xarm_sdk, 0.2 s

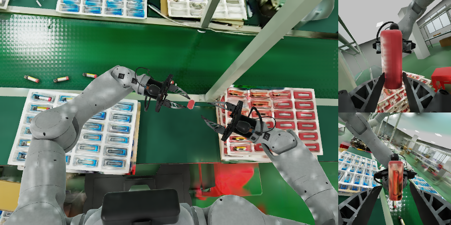R 324 -230 301, 44 89 -13, 84 -35 42, 52. L 367 -177 260, -42 -90 12, -84 34 -42, 32. Camera 132 2 971, 26 -14 -95, -4 -99 14
right.set_servo_cartesian([323.9, -229.8, 300.9, 107.4, -64.0, 138.0])
right.set_gripper_position(541)
left.set_servo_cartesian([366.6, -176.9, 259.6, -73.6, -64.2, 140.2])
left.set_gripper_position(333)

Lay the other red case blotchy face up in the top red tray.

right.set_servo_cartesian([331.6, -216.0, 299.0, 104.7, -64.2, 141.9])
right.set_gripper_position(546)
left.set_servo_cartesian([366.7, -176.9, 259.6, -73.6, -64.3, 140.2])
left.set_gripper_position(227)
